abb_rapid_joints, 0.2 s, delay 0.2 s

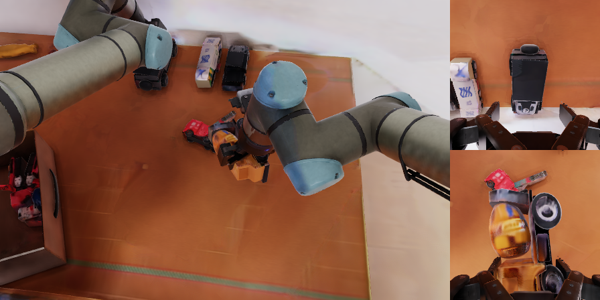R joints 115 -81 116 -138 -85 186, 422 -10 116, 16 17 -97, 36 -93 -10, 78. L joints 69 -61 87 -139 -84 -13, 762 266 155, 39 -3 -92, 11 99 1, 86. Camera -7 -16 856, 52 7 -85, 4 -100 -5
T_ROB_R: MoveAbsJ [115.3,-80.6,115.8,-138.0,-84.9,186.2], vmax, fine, tool0;
T_ROB_R: g_MoveTo 77.9;
T_ROB_L: MoveAbsJ [69.0,-60.5,86.5,-138.9,-83.9,-12.7], vmax, fine, tool0;
T_ROB_L: g_MoveTo 85.9;

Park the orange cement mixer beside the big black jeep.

T_ROB_R: MoveAbsJ [103.7,-84.9,107.8,-118.7,-68.0,172.6], vmax, fine, tool0;
T_ROB_R: g_MoveTo 37.6;
T_ROB_L: g_MoveTo 85.4;
